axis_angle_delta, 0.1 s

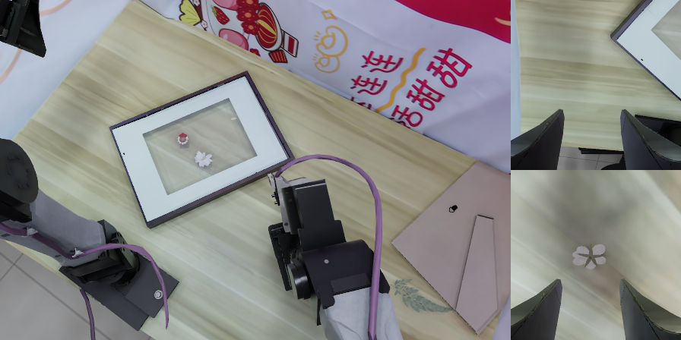R 181 -45 67, 17 16 -97, 75 -66 2, 43. L 204 459 270, 36 5 -93, 18 -98 1, 42. Camera 103 2 699, 26 17 -95, 55 -83 0

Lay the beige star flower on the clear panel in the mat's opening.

right position: -0.5 -0.6 -0.7; rotation: 0.51 0.33 0.79 1.8; gripper: 4.3
left gripper: 4.2
